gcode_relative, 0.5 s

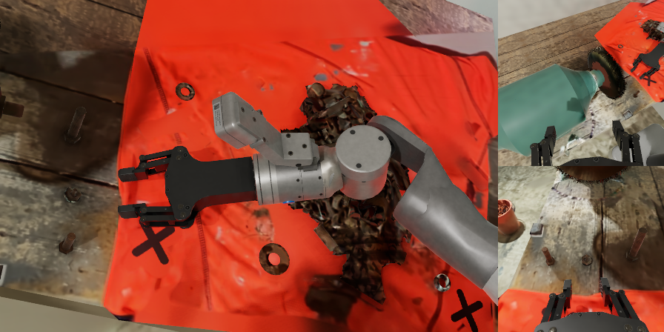R 401 123 34, -17 87 -46, 98 17 -5, 37. L 256 433 298, 75 -32 -58, -38 -92 2, 72. Camera 76 237 727, 48 -30 -83, 9 -92 38

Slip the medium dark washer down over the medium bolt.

T1 G91 G1 X120.8 Y-41.9 Z9.4 A-18.0 B-3.5 C-15.6 S37.7
